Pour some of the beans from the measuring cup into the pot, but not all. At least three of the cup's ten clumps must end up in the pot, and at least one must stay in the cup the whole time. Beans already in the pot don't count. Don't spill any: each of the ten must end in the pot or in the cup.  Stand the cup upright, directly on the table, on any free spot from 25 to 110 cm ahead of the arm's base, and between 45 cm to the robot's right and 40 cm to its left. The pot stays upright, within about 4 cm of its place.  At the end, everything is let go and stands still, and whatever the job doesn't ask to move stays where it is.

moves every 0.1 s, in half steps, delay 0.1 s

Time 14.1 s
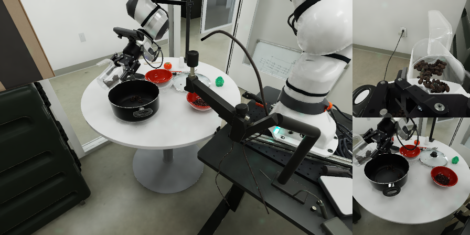C540 R436596424450545426417500556081e551493425

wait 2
R496502502
R496502502
R496502502
R496502502
R496502502
R496502502
R504500498507494495490
R510498494516488488490
R527494490532476481490
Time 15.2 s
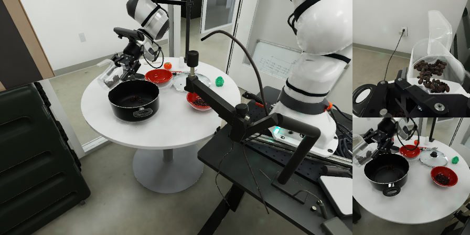C540 R437597424452547426416500554081e551492424

R537488484542468476490
R551482484549462475490
R562478485552460475490
R581480487552458479490
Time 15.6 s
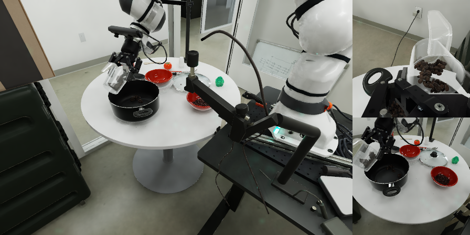C540 R443597422471566431407498537081e550487419

R598484487551456481490
R614488490548454484490
R623490491548454489490
R631490493547450495490
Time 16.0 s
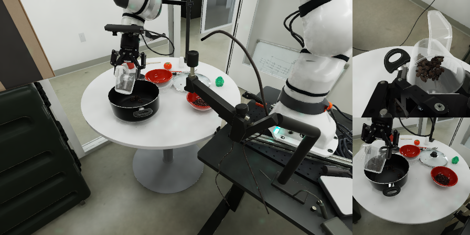C540 R455596420492583445401500514081e552478410

R638490493547446499490
R646490492545444503490
R650488492543442506490
R653490492541440510490
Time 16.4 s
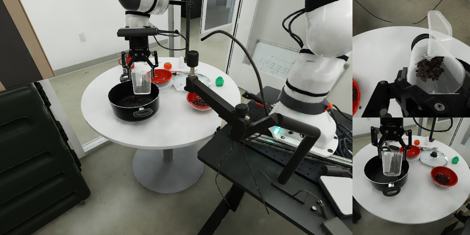C540 R471597420505593464401500487081e558468401

R653490492538440510490
R648492491536438514490
R642494490535438516490
R633498487533438519490
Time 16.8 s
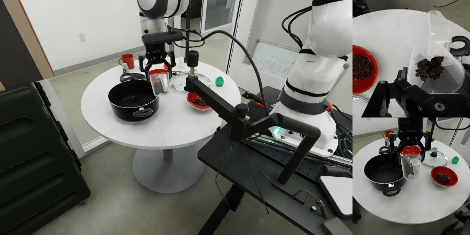C540 R490598420508598484409500458081e569459392

R622502485532436521490
R605510482531436523490
R592518482528436523490
R562538476523434525490
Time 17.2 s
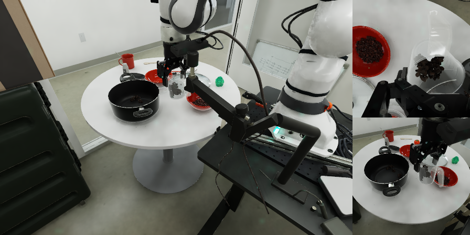C540 R503601418499600501426500433081e577454386

R535556472519434523490
R511588474516438521490
R492620474512444519490
R488634481506458513490
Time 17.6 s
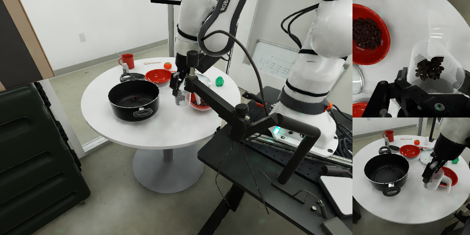C540 R506610414485598509452500413081e573456387

R488640488503472506490
R489624498502484501490
R485602510504490500490
R484574519504494500490
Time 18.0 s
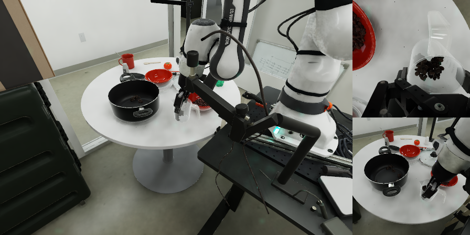C540 R506628409481598506461498408081e556466392

R487552522504496500490
R489532523
R491518523
R492508521
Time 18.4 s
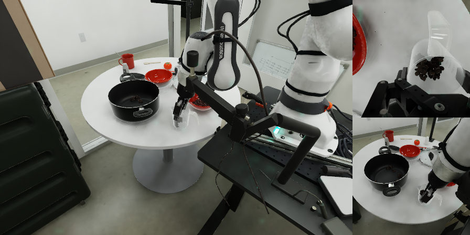C540 R505634410481598506462498407081e548472394

R494504518
R496502519
R497500517
R497500517
R497500517
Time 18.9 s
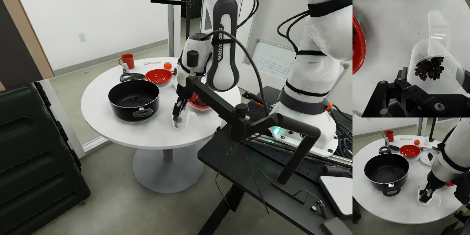C540 R505635410481598506462498407081e547473394

R498502515
R499502509
R500502504
hold
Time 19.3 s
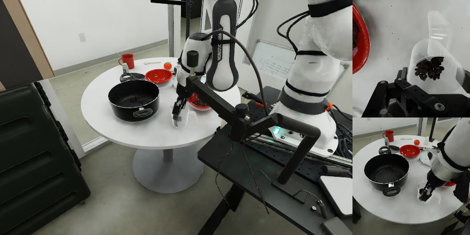C540 R505635412481598507463500407081e547473393

hold
hold
R500500500502500501514
R500500500500500500507
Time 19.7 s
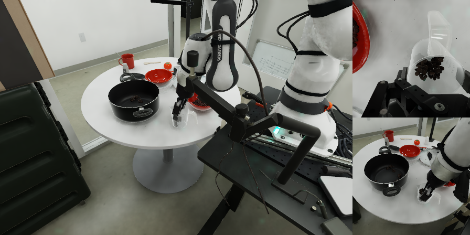C540 R505635412481598507463500407081e546474393

R500500500500500500507
hold
hold
hold
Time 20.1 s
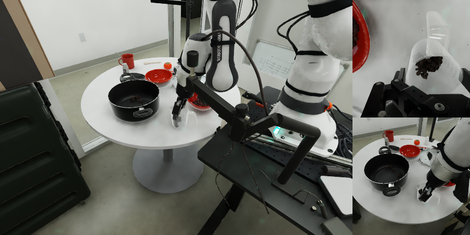C540 R505635412481598508463500407088e546474393

hold
hold
hold
hold
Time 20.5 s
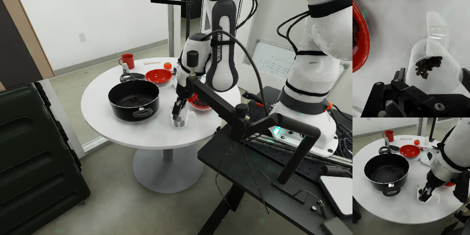C540 R505635412481598508463500407088e546473393

hold
R512488495
R524476491
R540442484
R554410478
R556384479
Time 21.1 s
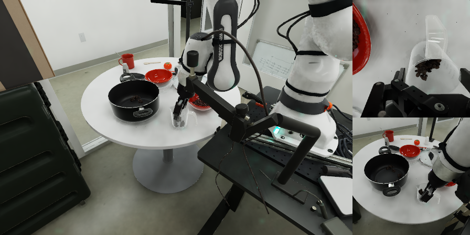C540 R507632411481598507463500407088e551470392

R556370479
R545386482
R539408485
R530440488
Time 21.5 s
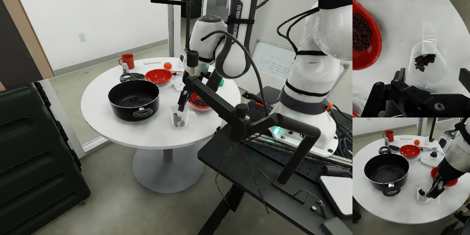C540 R511618410480598508462500407088e564460389

R525466489
R519482490
R517492491
R513494494
